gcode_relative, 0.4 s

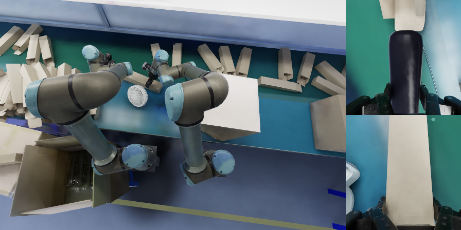R 539 241 30, -2 36 -93, 93 -34 -15, 69. L 621 540 108, 44 16 -88, -85 39 -35, 47. Camera -40 34 972, 34 2 -94, 7 -100 1

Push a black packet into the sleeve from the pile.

T1 G91 G1 X0.0 Y0.0 Z0.0 A0.0 B0.0 C0.0 S68.7
T2 G91 G1 X4.2 Y-19.0 Z-38.4 A0.3 B-0.5 C0.3 S6.3
